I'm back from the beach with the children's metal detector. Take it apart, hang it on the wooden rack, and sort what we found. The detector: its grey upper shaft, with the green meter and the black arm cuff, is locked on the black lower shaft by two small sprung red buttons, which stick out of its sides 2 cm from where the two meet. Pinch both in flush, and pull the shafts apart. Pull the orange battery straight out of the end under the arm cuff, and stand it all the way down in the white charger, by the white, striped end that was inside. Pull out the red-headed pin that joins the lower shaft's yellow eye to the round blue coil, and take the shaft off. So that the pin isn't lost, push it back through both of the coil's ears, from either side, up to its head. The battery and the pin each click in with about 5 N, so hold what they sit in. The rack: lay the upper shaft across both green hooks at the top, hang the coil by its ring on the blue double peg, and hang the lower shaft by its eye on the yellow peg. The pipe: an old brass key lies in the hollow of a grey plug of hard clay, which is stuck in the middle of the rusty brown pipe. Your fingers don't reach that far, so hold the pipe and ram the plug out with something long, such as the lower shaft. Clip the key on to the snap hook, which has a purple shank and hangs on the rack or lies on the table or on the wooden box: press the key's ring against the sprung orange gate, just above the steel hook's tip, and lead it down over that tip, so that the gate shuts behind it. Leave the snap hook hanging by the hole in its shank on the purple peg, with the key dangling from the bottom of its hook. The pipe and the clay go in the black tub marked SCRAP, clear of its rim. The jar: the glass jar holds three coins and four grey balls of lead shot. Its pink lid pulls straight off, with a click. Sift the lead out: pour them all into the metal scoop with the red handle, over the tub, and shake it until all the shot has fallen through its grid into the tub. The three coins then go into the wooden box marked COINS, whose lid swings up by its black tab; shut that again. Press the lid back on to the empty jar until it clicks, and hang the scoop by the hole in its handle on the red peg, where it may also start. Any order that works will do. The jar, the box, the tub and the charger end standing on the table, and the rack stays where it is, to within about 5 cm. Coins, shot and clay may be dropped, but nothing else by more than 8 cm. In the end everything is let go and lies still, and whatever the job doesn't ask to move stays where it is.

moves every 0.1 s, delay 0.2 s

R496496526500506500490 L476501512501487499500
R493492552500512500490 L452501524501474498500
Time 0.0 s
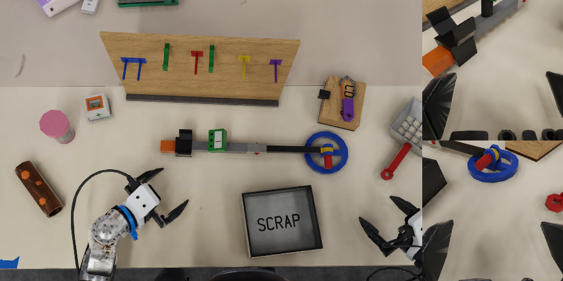C573 R590733286447541574583509554079e583703220 L486735297569538562564508423081e452710223

R488491570497518499484 L432500531502463497493
R488495571494521498489 L427499531502461497493
R486496570492524496485 L424499529503460496492
R486496569490526495490 L423498528503460496500
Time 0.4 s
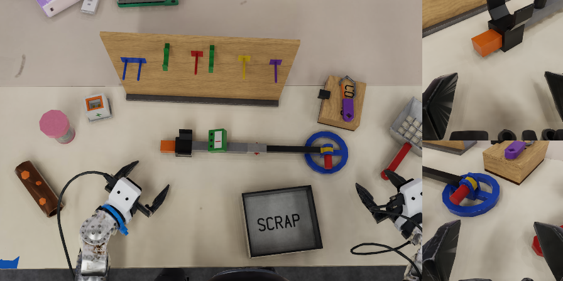C573 R587729307461541583592509539063e582705229 L468735305545535582586508449075e454711223

R482496563487528492492 L422497525504460495495
R481495558485529490500 L422497522503459495500
R487500533488518492500 L422496520503459495500
R496505511492508495500 L423495520502459495500
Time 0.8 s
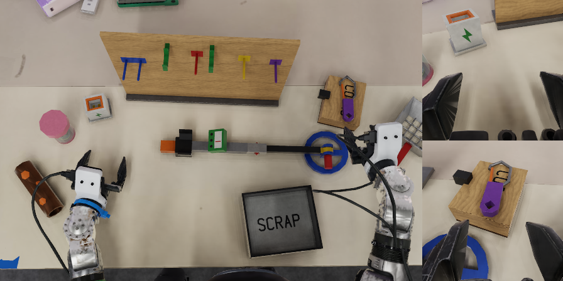C573 R579725334495552585600505503051e577707248 L439733316499529596600504500069e456713230

R503506498496502496500 L449498511501473496500
L475502502499487498500
R498497502 L493503498499497499500
R498496503 L498499500
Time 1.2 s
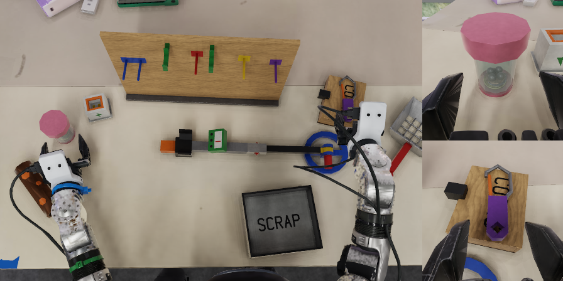C573 R579727334500557582600502498051e574707255 L424733320472528592596501529069e457714237

R498496503 L499498501
R498496502 L499497501
R499497502 L500497502
R499498501 L500497502
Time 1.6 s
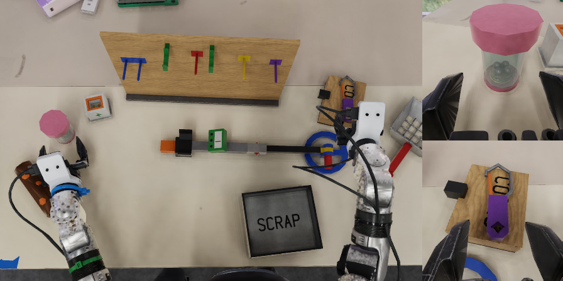C573 R579727334501557582600501499051e574707255 L423733320472529592596500529069e457714237

L500497501
hold
hold
hold
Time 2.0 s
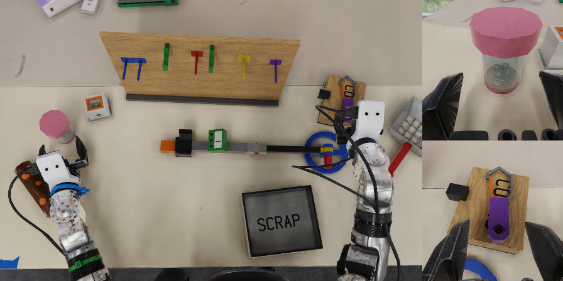C573 R579726335501557582600500499051e573707255 L424732320472528592596500529069e457714237

hold
R500505505500502501500 L499505508
R500509509500504501500 L498509516
R501514514499504500500 L495512522
R502515515 L493513523
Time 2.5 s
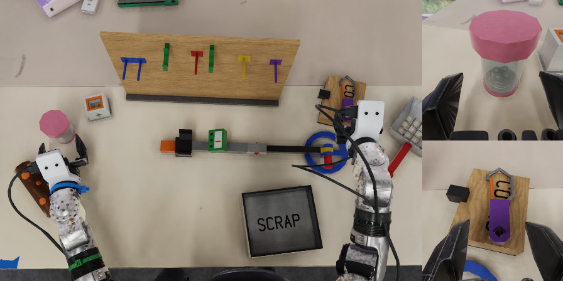C573 R579728337502556583600501496051e572706257 L423733324472527592596498530069e457713241

R502513513 L494511517
R501511509 L497510510
R500507504 L500507503
R499503502 L501503502
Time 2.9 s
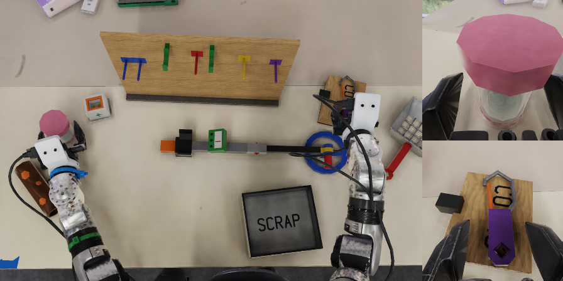C573 R579731341504557582600500494051e571706259 L421736329471528592595499530069e456711248

R499501500500500501460 L501500502500501502460
R498501500500500501460 L501500502500501502460
R499501500500500501462 L502499502500501502460
R499501500500500500479 L502499502500501501460
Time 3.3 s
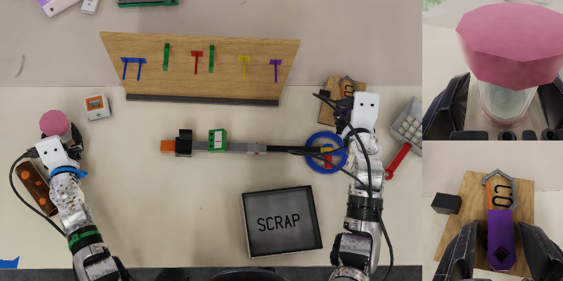C573 R579731341504557582600500495022e570705260 L421736329472528592595499530046e456710249

R500501500500500500479 L502499502500500501460
R500501500500500500479 L501499502500500501460
hold
hold
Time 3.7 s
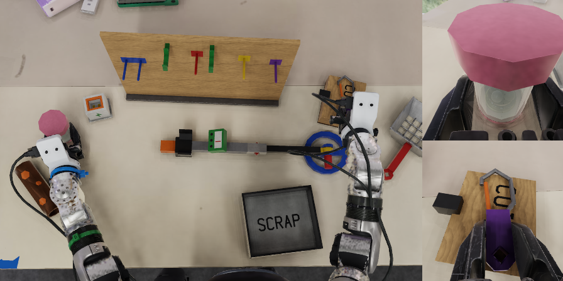C573 R579731341504556582600501495022e570706260 L421736330471528592596501530046e456710249

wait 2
R506487493500505500490 L511488497501507500490
R512473486501510500490 L522476494501513501490
R526479467504522500490 L545477488502525501490
R535493453506532500490 L560483485503534501490
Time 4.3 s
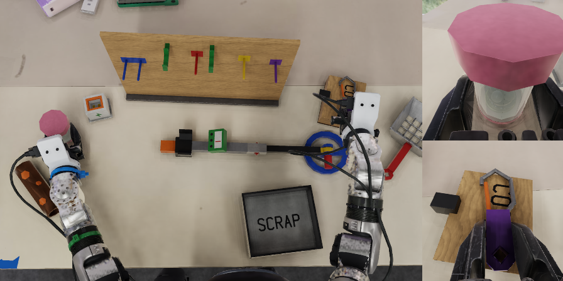C573 R581729339509557582599499489022e569708258 L424735328477529593597502524046e456711246

R540504441505538501490 L569491480503538501490
R543501439505539499490 L570493477503538501490
R541502436502538499490 L570492474503537500490
R539504433500538499490 L568494471501536500490
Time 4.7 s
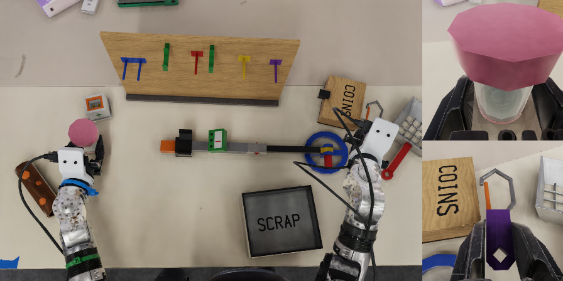C573 R594731318543554572584503447022e561715248 L448732320521528594597504477046e454712235

R534506431497537500490 L567495468500535499490
R531510429495537501490 L566496466500534499490
R519506453496524501490 L564497464500534498490
R510502477498511500490 L563498462500533498490
